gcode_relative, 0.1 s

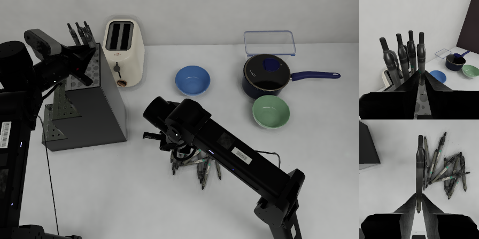R 285 25 155, 15 12 -98, -13 -98 -14, 10. L 457 223 367, 75 -62 -23, -63 -77 1, 9. Camera 0 0 902, 44 1 -90, 0 -100 -1

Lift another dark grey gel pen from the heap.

T1 G91 G1 X-0.4 Y-0.1 Z4.5 A0.5 B-0.8 C2.0 S0.0
T2 G91 G1 X0.0 Y0.0 Z0.0 A0.0 B0.0 C0.0 S22.2
